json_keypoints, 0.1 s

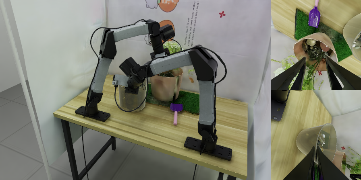R 106 136 154, 53 55 -65, 68 18 71, 7. L 301 14 228, 24 -22 -94, -43 85 -31, 52. Camera -784 -325 676, 80 38 -47, 43 -90 0
{"right": {"points": [42.2, 70.2, 231.8, 96.4, 133.4, 144.4, 114.6, 138.3, 163.3]}, "left": {"points": [272.6, 41.1, 341.7, 285.9, 44.7, 217.2, 316.8, -16.4, 239.5]}}

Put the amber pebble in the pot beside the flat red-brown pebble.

{"right": {"points": [42.5, 70.3, 231.2, 98.3, 132.6, 144.5, 112.8, 136.9, 159.5]}, "left": {"points": [246.2, 75.5, 342.6, 259.4, 76.8, 219.5, 287.0, 24.7, 237.3]}}
